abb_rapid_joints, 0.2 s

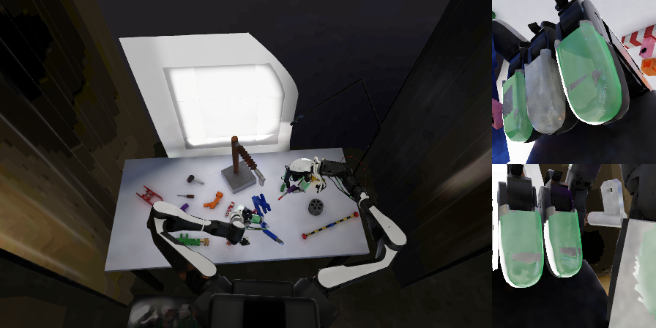R joints 1 -53 75 54 -45 -101, 411 -132 236, -62 67 -41, -75 -65 7, 18, tips 45 98 72, 49 54 77, 24 79 11, 36 79 -5, 51 78 -21. L joints 31 -73 31 71 74 -104, 326 -4 109, 35 -87 -36, 63 50 -59, 16, tips 21 -95 66, 22 -52 69, 16 -78 7, 32 -76 -5, 50 -74 -17. Camera -192 45 1306, 56 2 -83, 3 -100 0
T_ROB_R: MoveAbsJ [1.0,-52.7,74.9,53.9,-44.7,-100.7], vmax, fine, tool0;
T_ROB_R: g_MoveTo 17.8;
T_ROB_R: Set_thumb [45.1,97.8,71.8];
T_ROB_R: Set_index [49.1,54.2,76.8];
T_ROB_R: Set_middle [24.3,78.9,10.7];
T_ROB_R: Set_ring [36.1,79.1,-5.5];
T_ROB_R: Set_little [50.8,77.7,-20.7];
T_ROB_L: MoveAbsJ [31.2,-72.5,31.3,71.3,74.4,-104.0], vmax, fine, tool0;
T_ROB_L: g_MoveTo 15.6;
T_ROB_L: Set_thumb [21.3,-95.4,65.6];
T_ROB_L: Set_index [21.8,-52.1,68.8];
T_ROB_L: Set_middle [15.9,-77.6,7.0];
T_ROB_L: Set_ring [32.4,-76.4,-5.2];
T_ROB_L: Set_little [49.6,-74.3,-17.5];

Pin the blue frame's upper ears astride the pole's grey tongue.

T_ROB_R: g_MoveTo 0.0;
T_ROB_R: Set_thumb [45.1,98.3,71.9];
T_ROB_R: Set_index [49.2,53.9,76.9];
T_ROB_L: MoveAbsJ [31.7,-75.7,35.6,80.3,75.3,-102.5], vmax, fine, tool0;
T_ROB_L: g_MoveTo 0.0;
T_ROB_L: Set_thumb [21.4,-95.5,65.6];
